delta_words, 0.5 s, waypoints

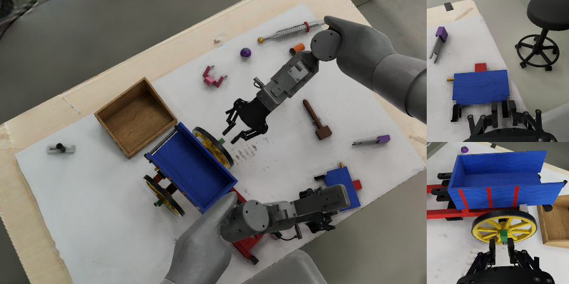R 41 951 331, -69 48 -55, -70 -26 66, 18. L 246 1019 185, 77 60 21, 25 1 -97, 18. Camera 1038, 0 95 31, 100 0 0

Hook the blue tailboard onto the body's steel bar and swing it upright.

R right 9 up 8 away 12 tipaway 0 close 1 L right 3 down 5 near 1 tipaway 0 close 18
